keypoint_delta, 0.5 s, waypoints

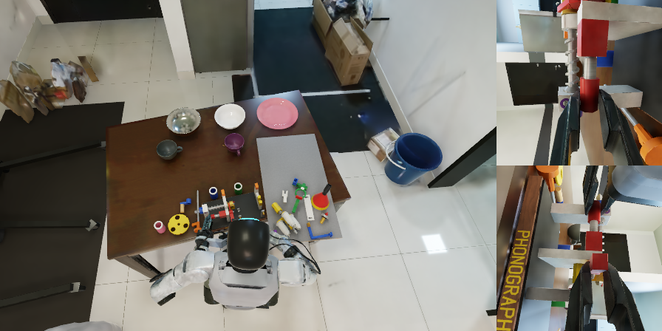R -50 1141 412, -90 1 44, -1 -100 -1, 13. L -153 1140 425, 15 18 97, 4 98 -19, 18. Camera 1235, 0 86 51, 100 0 0

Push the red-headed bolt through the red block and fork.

R500501501494490487494514488 L514498504500485502502512497
